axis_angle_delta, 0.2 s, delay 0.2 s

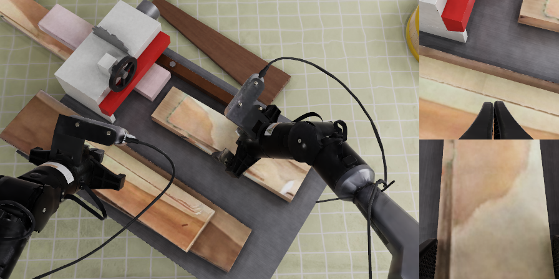R 396 -25 123, 31 53 -79, 85 -53 -2, 74. L 336 194 206, 54 -19 -82, -32 -95 1, 0. Camera 88 11 934, 36 0 -93, 0 -100 0

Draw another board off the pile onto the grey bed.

right position: 1.9 1.5 -0.2; rotation: 0.68 -0.69 -0.24 3.0; gripper: 5.8
left position: 4.0 -4.1 -0.2; rotation: 0.53 0.83 -0.19 4.1
